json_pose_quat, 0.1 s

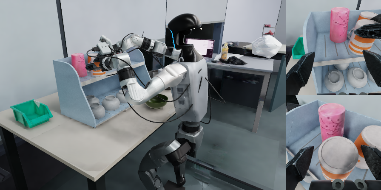R 443 131 292, 75 52 -42, 57 -82 1, 83. L 354 229 287, 95 -16 -27, -16 -99 0, 83. Camera -343 922 528, 49 -78 -37, -85 -53 0
{"right": {"position": [0.443, 0.131, 0.292], "rotation": [0.158, -0.803, -0.253, -0.516], "gripper": 0.083}, "left": {"position": [0.354, 0.229, 0.287], "rotation": [0.049, 0.793, -0.065, 0.604], "gripper": 0.083}}

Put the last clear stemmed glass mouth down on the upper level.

{"right": {"position": [0.438, 0.127, 0.295], "rotation": [0.157, -0.803, -0.253, -0.516], "gripper": 0.084}, "left": {"rotation": [0.048, 0.793, -0.065, 0.603], "gripper": 0.084}}
